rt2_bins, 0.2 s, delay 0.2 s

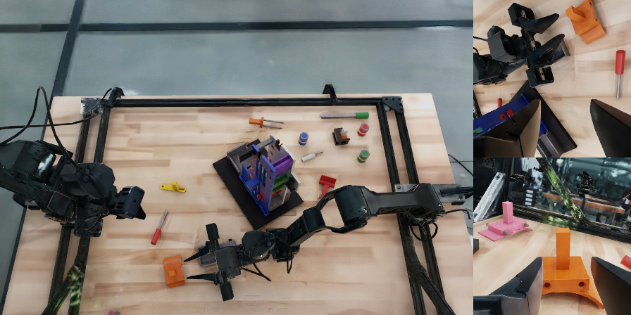R -146 137 52, -24 97 -2, 95 24 18, 36. L -58 242 222, -15 -57 -81, 21 78 -59, 37. Camera -310 11 1041, 43 1 -90, 0 -100 -1

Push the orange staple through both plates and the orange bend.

0 127 134 128 128 127 129 139 128 128 128 128 128 128 137
